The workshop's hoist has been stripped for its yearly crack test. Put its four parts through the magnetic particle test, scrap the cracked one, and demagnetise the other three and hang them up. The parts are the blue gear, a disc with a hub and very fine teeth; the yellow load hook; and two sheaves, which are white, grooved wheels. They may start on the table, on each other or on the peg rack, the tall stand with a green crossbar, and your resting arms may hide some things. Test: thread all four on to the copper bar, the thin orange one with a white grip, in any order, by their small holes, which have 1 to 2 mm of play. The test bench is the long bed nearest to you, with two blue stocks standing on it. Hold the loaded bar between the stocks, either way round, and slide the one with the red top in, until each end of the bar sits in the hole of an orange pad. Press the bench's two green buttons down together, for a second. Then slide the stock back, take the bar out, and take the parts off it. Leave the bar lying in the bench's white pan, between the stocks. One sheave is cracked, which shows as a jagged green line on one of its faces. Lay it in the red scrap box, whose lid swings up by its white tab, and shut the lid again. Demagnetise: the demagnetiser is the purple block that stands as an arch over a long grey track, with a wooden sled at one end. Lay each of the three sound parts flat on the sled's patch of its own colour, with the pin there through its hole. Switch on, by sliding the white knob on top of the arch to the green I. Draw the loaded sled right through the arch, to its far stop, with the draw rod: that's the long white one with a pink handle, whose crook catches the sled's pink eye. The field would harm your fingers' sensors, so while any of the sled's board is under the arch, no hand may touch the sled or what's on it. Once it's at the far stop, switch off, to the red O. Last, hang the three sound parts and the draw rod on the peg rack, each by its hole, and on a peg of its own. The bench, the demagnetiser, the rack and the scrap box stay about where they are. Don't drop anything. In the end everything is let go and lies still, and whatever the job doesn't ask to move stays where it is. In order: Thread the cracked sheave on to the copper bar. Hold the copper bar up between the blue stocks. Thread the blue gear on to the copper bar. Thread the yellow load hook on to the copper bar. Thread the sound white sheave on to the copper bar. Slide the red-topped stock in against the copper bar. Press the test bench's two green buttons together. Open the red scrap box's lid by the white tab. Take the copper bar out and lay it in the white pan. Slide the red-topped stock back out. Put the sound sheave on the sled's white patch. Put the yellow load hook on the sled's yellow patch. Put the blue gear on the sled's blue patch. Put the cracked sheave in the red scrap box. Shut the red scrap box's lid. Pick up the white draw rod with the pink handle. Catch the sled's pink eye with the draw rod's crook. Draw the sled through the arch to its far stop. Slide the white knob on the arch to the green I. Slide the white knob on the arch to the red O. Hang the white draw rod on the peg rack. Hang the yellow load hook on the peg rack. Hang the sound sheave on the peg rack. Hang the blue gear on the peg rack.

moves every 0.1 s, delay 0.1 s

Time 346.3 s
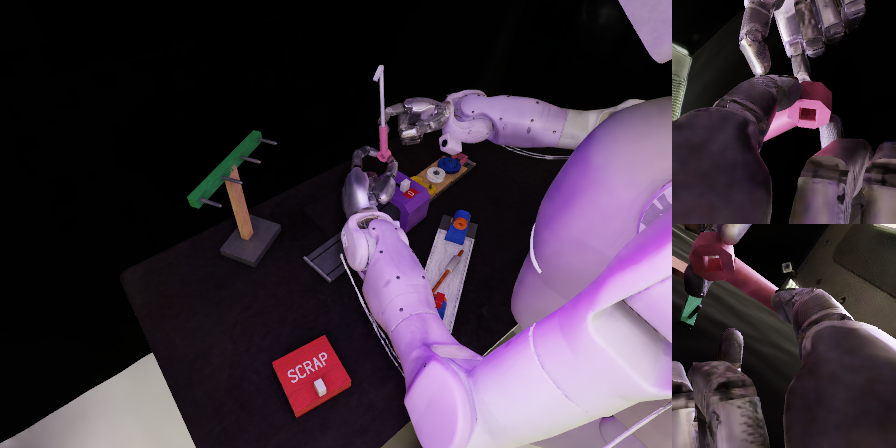C548 R534621420443516419579484441031e651607408 L527627410557494582419512557024e543620284

R537557520547498471500e535466527
R538545525536500478500e531472519
R519518513515500491500e513488507
R503503503503500498500
hold
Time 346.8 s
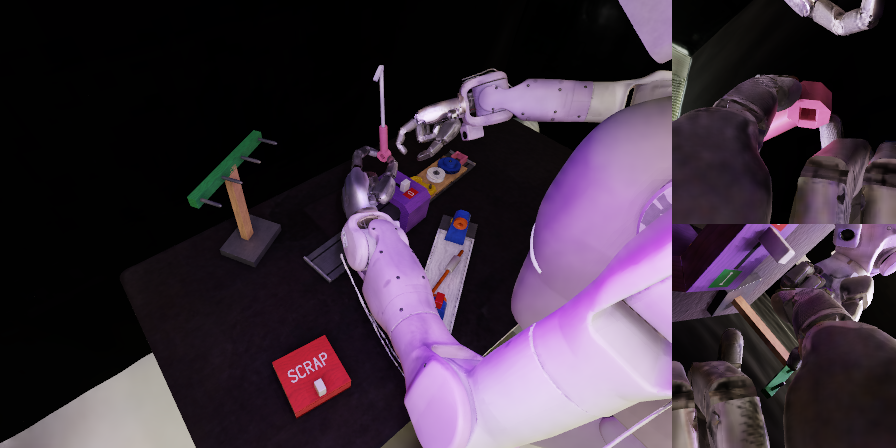C548 R547638427458567439577491437031e661598416 L527627410557494582419512557024e543620284

hold
hold
R503508499504499496500e501498501
R511527500516498487500e503492504
R521542506528498480500e506486507
R528542515533498479500e508484508
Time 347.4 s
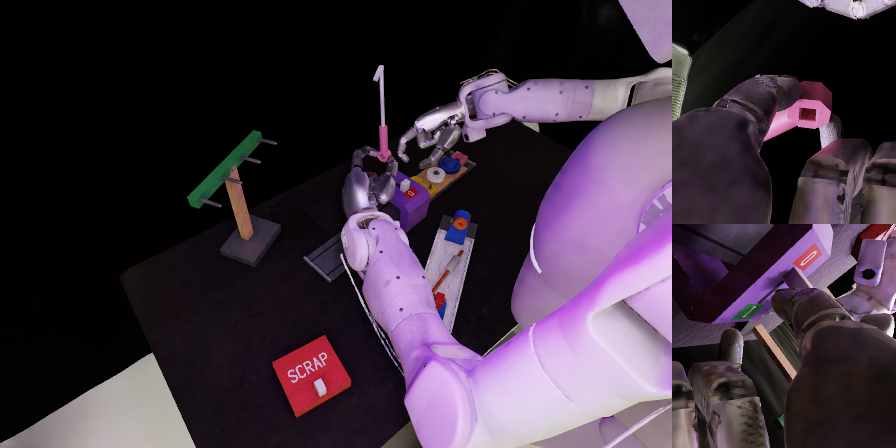C548 R552650428473586457577493437031e662595417 L527627410557494582419512557024e543620284

R527531519531499483500e508485507
R518517514521499490500e505490504
R507505506508499497500e502496501
hold
hold
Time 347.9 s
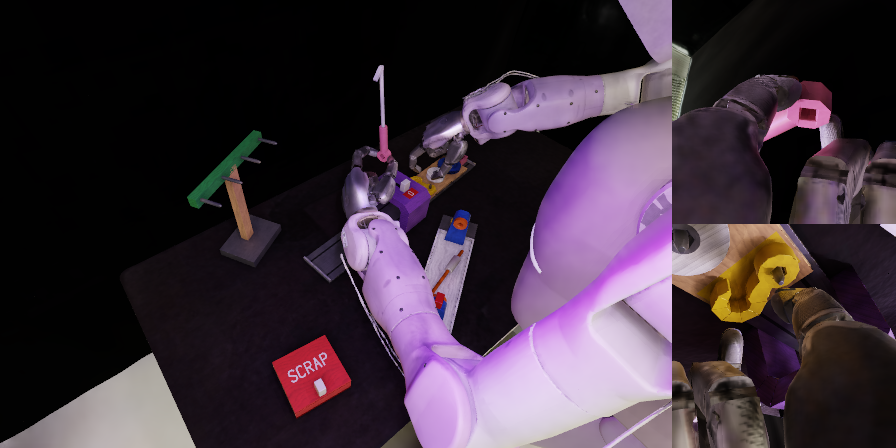C548 R559658434489598487577500437031e664590419 L527627410557494582419512557024e543620284

hold
hold
R500502500500500500540
R501505500499500500540
R501507500499500500531
R500507500500500500516
